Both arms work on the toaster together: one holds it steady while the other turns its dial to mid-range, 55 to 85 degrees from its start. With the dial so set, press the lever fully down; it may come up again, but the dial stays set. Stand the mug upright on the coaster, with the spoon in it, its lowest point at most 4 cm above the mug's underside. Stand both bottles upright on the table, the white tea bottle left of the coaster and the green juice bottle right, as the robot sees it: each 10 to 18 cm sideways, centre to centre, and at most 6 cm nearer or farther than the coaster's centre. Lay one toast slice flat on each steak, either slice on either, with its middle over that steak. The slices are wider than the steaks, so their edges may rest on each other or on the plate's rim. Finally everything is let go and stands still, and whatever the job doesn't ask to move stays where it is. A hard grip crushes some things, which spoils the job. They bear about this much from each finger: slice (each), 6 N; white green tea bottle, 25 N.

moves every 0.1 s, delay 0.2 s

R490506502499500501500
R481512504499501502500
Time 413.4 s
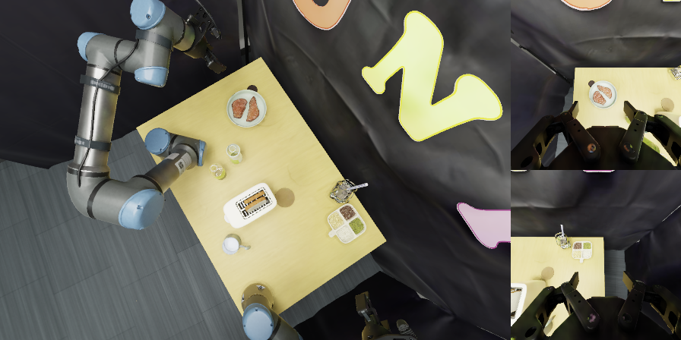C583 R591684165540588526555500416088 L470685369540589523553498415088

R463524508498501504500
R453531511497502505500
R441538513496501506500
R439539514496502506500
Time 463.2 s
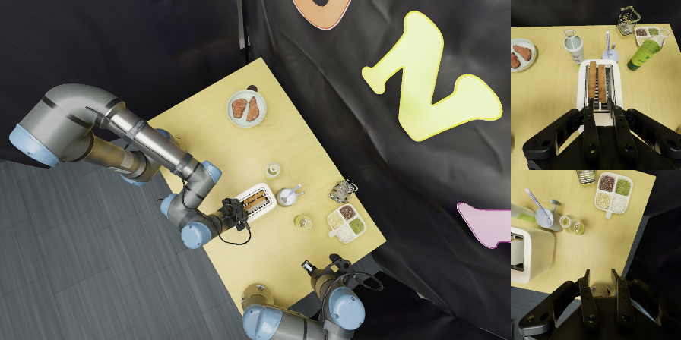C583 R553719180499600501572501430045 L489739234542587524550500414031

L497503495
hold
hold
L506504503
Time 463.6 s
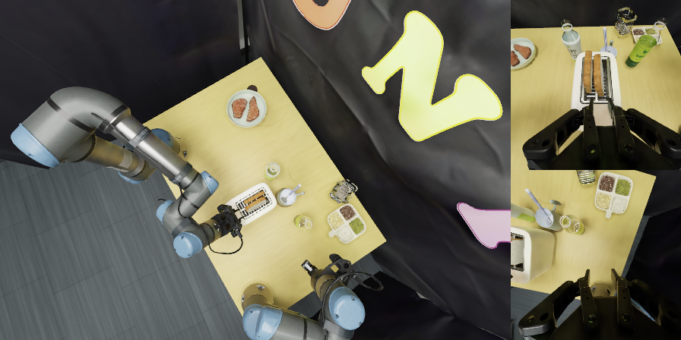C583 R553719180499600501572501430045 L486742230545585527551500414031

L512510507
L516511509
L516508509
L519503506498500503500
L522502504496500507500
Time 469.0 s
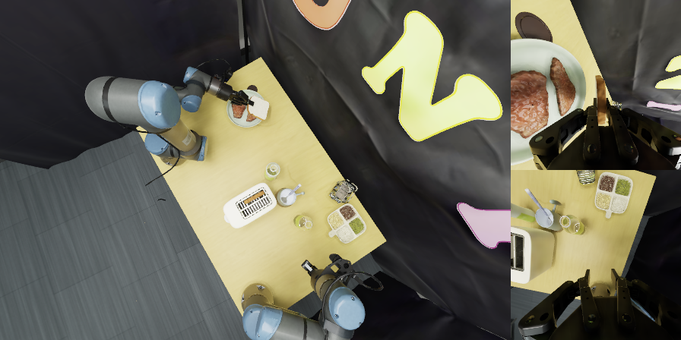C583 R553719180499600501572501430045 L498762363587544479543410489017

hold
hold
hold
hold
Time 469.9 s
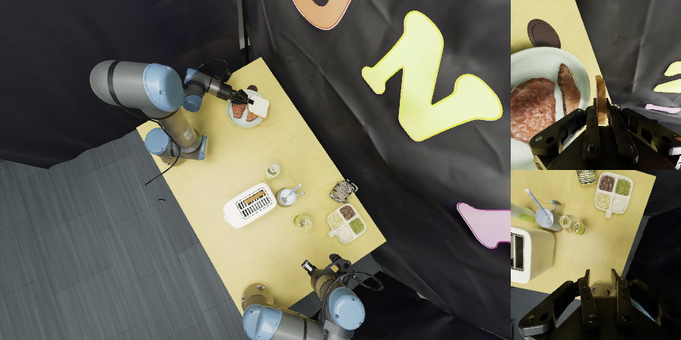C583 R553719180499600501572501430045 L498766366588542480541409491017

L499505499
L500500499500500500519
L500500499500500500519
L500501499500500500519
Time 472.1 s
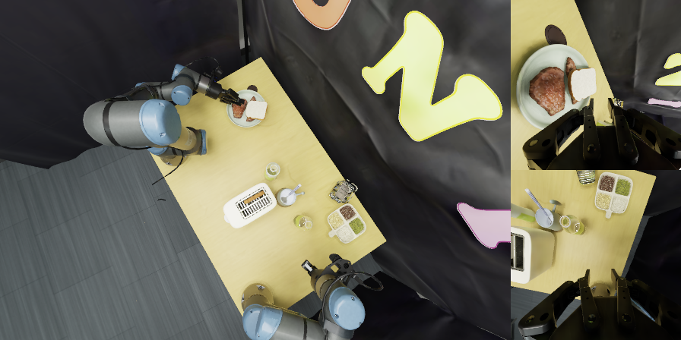C583 R553719180499600501572501430045 L487758360584549478546413485030

L511483427512512516500
L510483428512513516500
L510482428512512516500
L510482429512513516500
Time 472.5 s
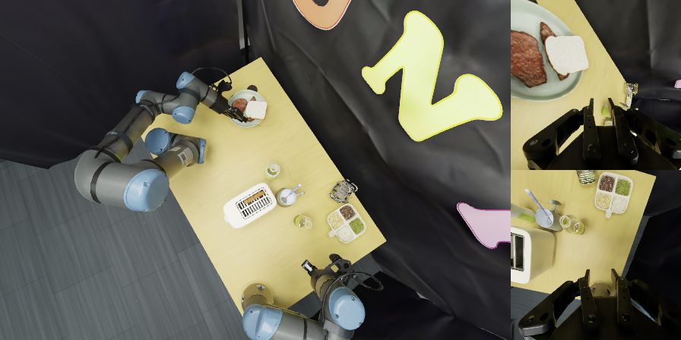C583 R553719180499600501572501430045 L490753335570567474558426466030

L511482428512512516500
L511481428512513516500
L510482428511513516500
L510482429511513516500
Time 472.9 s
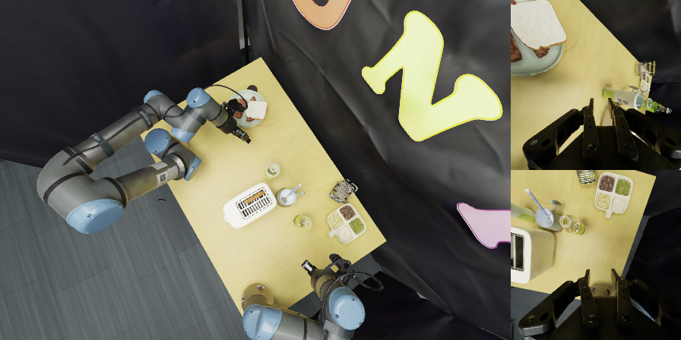C583 R553719180499600501572501430045 L493747309550583476564445446030

L510483428511512516500
L510482427512512516500
L510482428512513516500
L510482428512513516500
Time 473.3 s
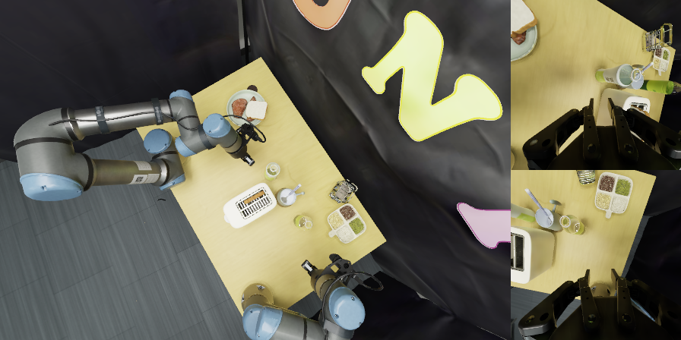C583 R553719180499600501572501430045 L496741283529594482563467430030

L510484434511512515500
L508485439510510514500
L506489456507508510500
L504491468505506507500
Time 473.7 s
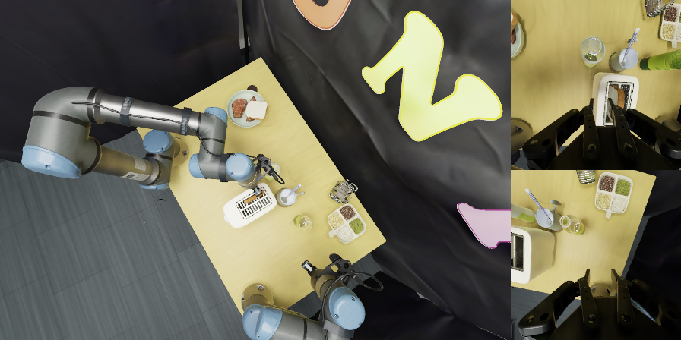C583 R553719180499600501572501430045 L499735258508599494555490417030

L502496486502503503500
L501498493
hold
hold
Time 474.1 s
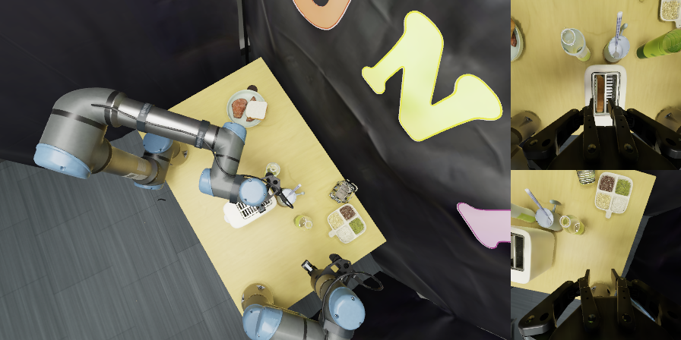C583 R553719180499600501572501430045 L501732247500600500550500413030

L501508499
L501516499
L501524499
L500525500
L500523500
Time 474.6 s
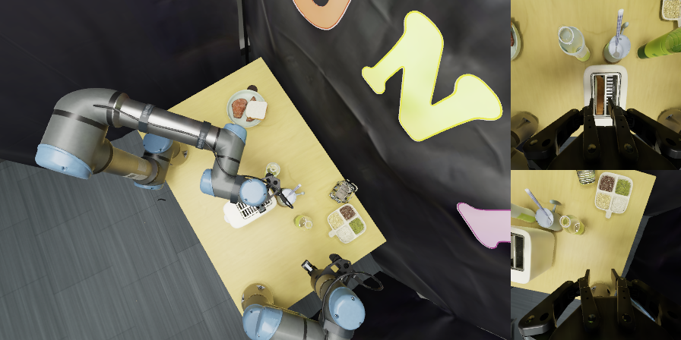C583 R553719180499600501572501430045 L501735247500600500550500413030

L500519500
L500511499
L500504500
L500500500500500500483
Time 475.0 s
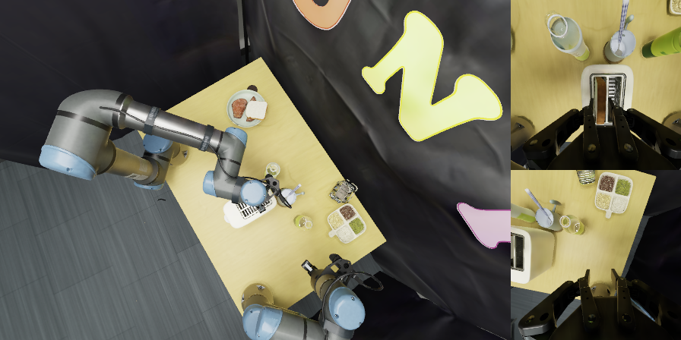C583 R553719180499600501572501430045 L501743247500600500550500413030

L500500500500500500483
L500500500500500500484
hold
hold
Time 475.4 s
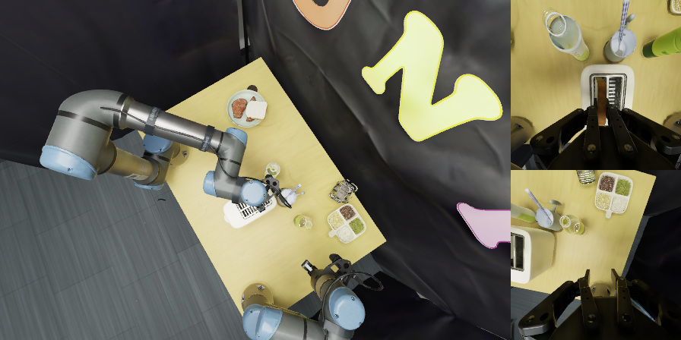C583 R553719180499600501572501430045 L501743247500600500550500413015

hold
L500489500
L500477500
L500460500
L500452500
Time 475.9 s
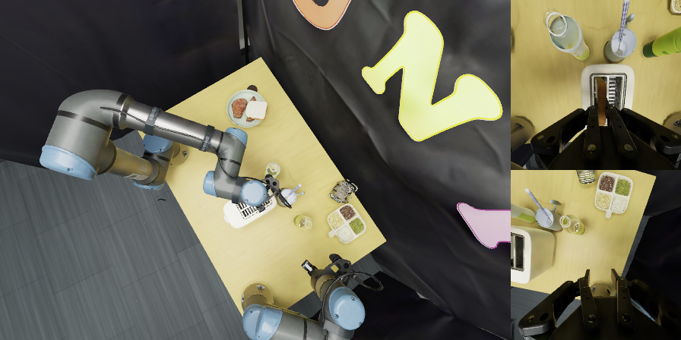C583 R553719180499600501572501430045 L501743247500600500550500413014

L499449504
L498452508
L494469525497496495500
L491483538494493491500
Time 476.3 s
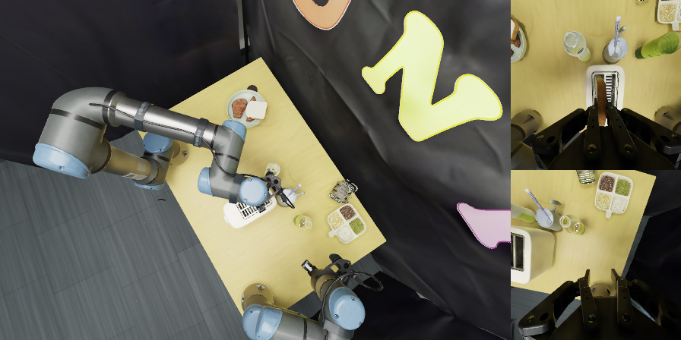C583 R553719180499600501572501430045 L500726248500600500550500413014

L486499558491490487500
L484503566490490486500
L481507573489489485500
L481506573489488485500
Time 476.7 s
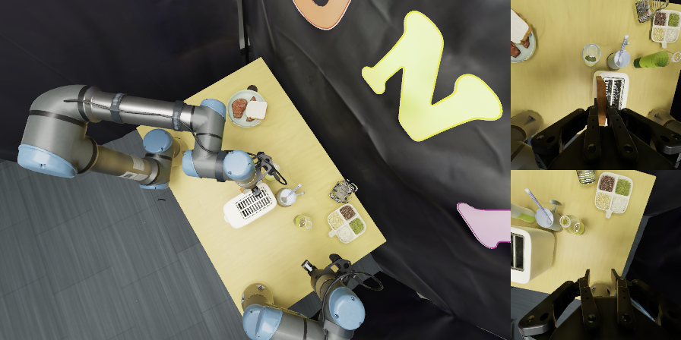C583 R553719180499600501572501430045 L497720263511599492557487419014

L481509574489488485500
L481512574490488485500
L481517573489488484500
L482520572489488484500
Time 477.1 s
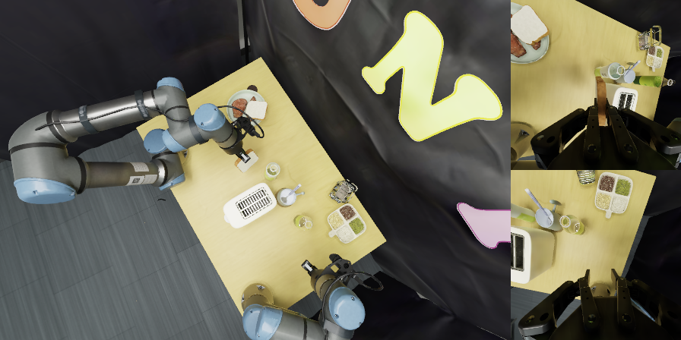C583 R553719180499600501572501430045 L491723289531593482563466431014

L482525571489488484500
L483528569490488484500
L483533567490488485500
L483536566489488485500
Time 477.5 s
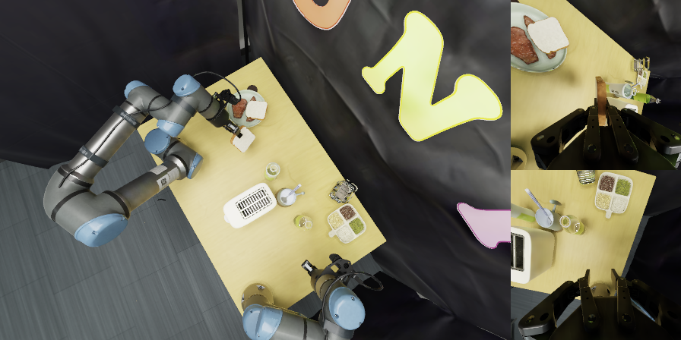C583 R553719180499600501572501430045 L484731315551582475564444447014

L483539564489489485500
L483541564489488485500
L484541563489488485500
L484541564489488485500
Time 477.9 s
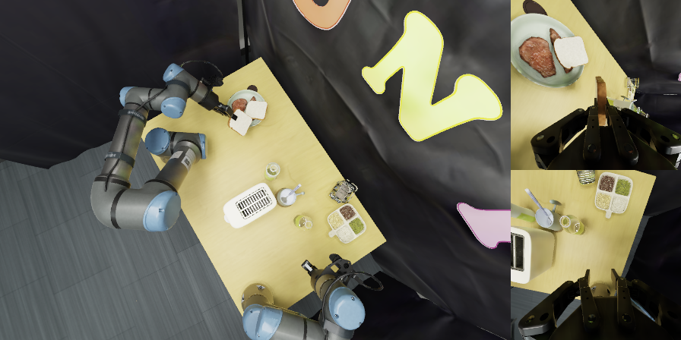C583 R553719180499600501572501430045 L478744339569567474558427465014

L485539559490489485500
L486537555491490487500
L489527541493493490500
L492519530495495493500
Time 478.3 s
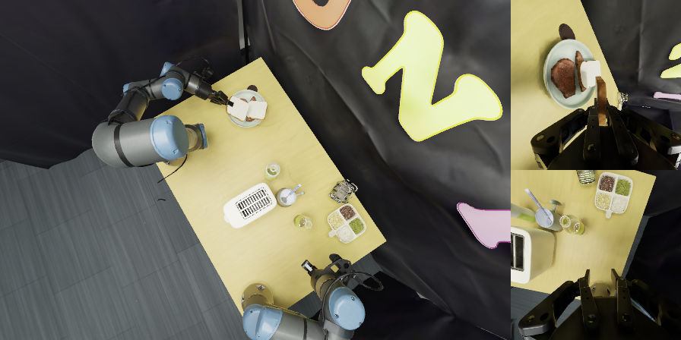C583 R553719180499600501572501430045 L473759362584550477547413483014

L496508514498497497500
L498503507
hold
hold
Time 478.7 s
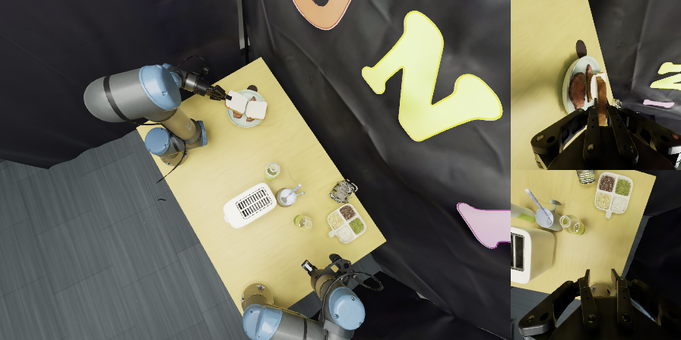C583 R553719180499600501572501430045 L471765371588542480541409492014

hold
L499508501
L499515501
L498520501
L499518500
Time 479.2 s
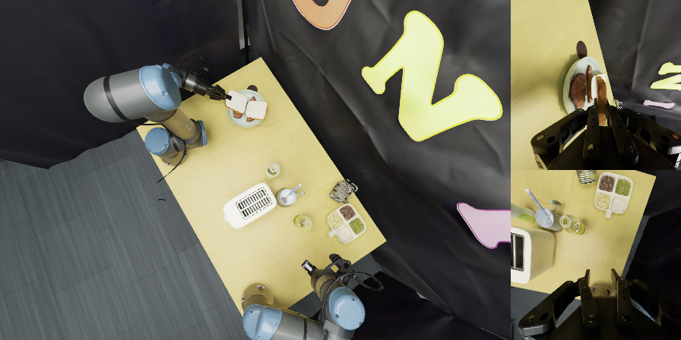C583 R553719180499600501572501430045 L471765371588542480541409491014

L499512500
L500506499
L500501499500501500522
L500500499500501500522
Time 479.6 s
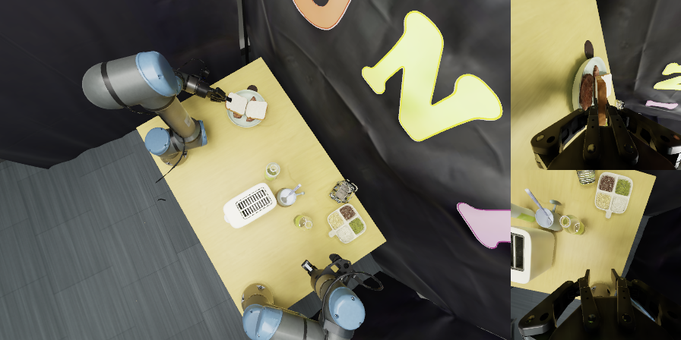C583 R553719180499600501572501430045 L470772372588542480541409491014

L500500499500500500522
L500500500500500500509
hold
hold
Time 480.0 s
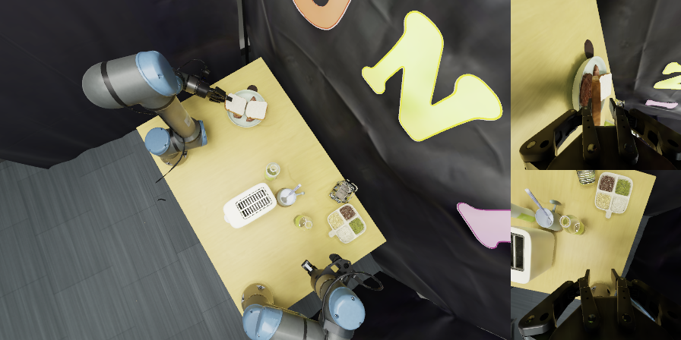C583 R553719180499600501572501430045 L470772372588542480541409491036

hold
hold
L496504500
L491507501
L484507503
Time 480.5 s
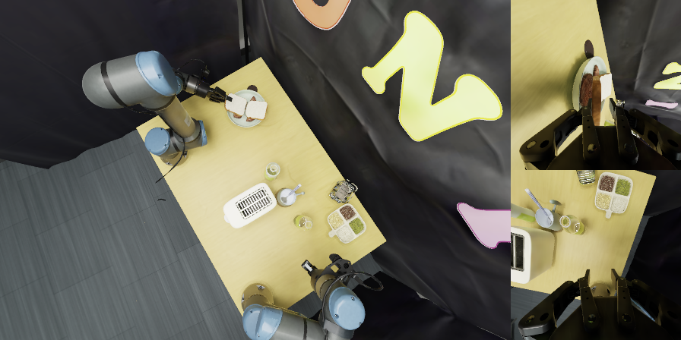C583 R553719180499600501572501430045 L470772372588542480541409491036

L481505504
L478501506
L476498506
L481485505
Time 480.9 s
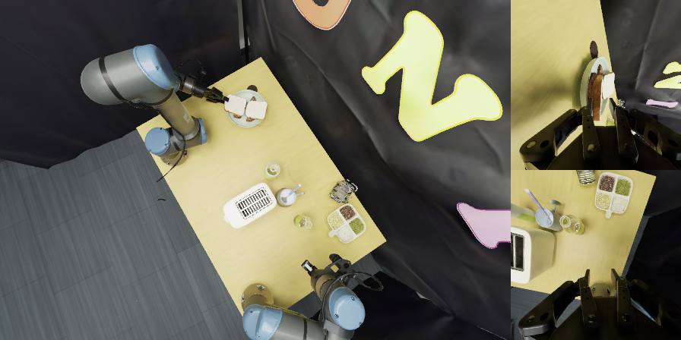C583 R553719180499600501572501430045 L465774373588542479541409491036

L487475503
L491456503
L489445504
L487439504
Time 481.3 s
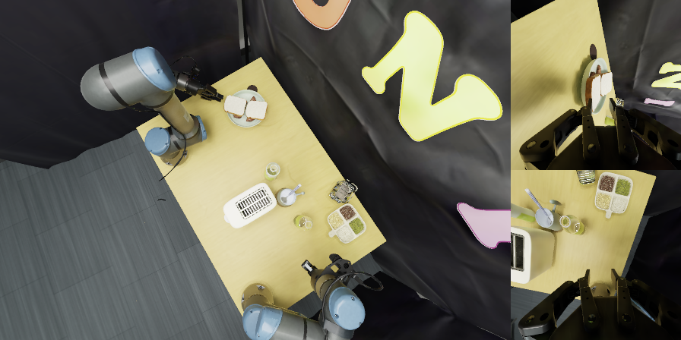C583 R553719180499600501572501430045 L459768374588542479541409491036

L486442504
L489456503
L492468503
L496486501
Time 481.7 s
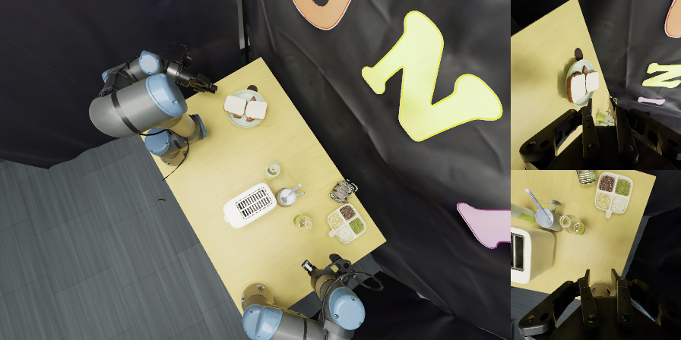C583 R553719180499600501572501430045 L455748375588542479541409491036

L497494501
hold
hold
hold
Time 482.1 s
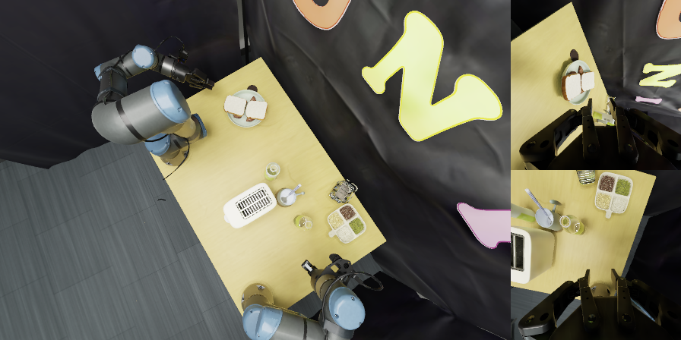C583 R553719180499600501572501430045 L453742376588542479541409491036

hold
hold
hold
hold
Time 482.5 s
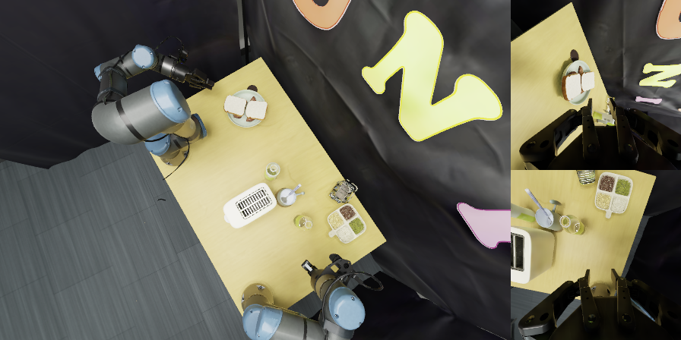C583 R553719180499600501572501430045 L453742376588542479541409491036

hold
hold
hold
hold
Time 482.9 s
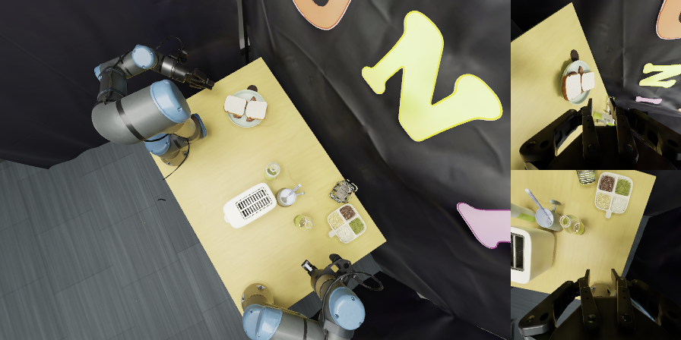C583 R553719180499600501572501430045 L453742376588542480541409491036

hold
hold
